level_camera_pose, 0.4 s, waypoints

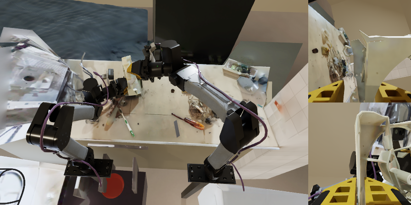R -89 531 499, -96 23 15, 27 93 26, 5. L -106 663 542, 86 1 51, 16 -96 -24, 30. Camera 877, 1 84 55, 100 -1 0
R478633375404523515527593526005 L473666385586501551516404476030

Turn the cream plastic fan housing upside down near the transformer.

R478634375404524515528593526000 L461665379585503553519405476036
